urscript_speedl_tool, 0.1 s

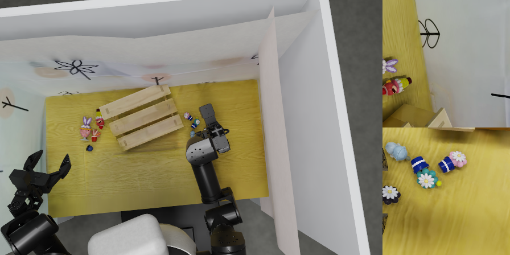R 58 1288 146, -14 96 24, 92 4 38, 48. L -509 1114 50, 12 58 81, 99 -2 -14, 92. Camera 1349, -1 99 12, 100 1 0

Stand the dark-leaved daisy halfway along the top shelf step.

speedl(in_tool([-0.017, 0.024, 0.010, -0.04, -0.05, 0.04]), a=5) # right
rq_move(123) # right
speedl(in_tool([0.000, 0.000, 0.000, 0.00, 0.00, 0.00]), a=5) # left
rq_move(0) # left
